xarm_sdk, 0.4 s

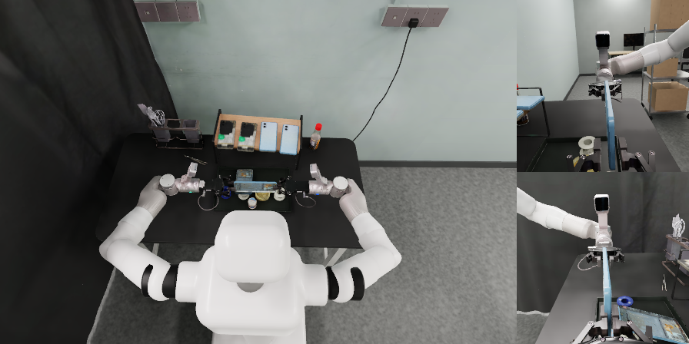R 424 -87 192, 1 100 0, 100 -1 0, 5. L 425 88 192, 0 -100 0, -100 0 0, 21. Camera -173 -7 1263, 53 -1 -85, 1 -100 1
right.set_servo_cartesian([424.1, -86.7, 192.3, -140.6, -89.7, 50.3])
right.set_gripper_position(58)
left.set_servo_cartesian([425.4, 87.8, 191.9, -6.6, -89.9, 96.5])
left.set_gripper_position(259)

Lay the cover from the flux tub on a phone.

right.set_servo_cartesian([424.3, -86.7, 192.5, -149.1, -89.8, 58.7])
right.set_gripper_position(0)
left.set_servo_cartesian([424.9, 80.0, 191.4, -133.5, -89.9, 223.2])
left.set_gripper_position(188)
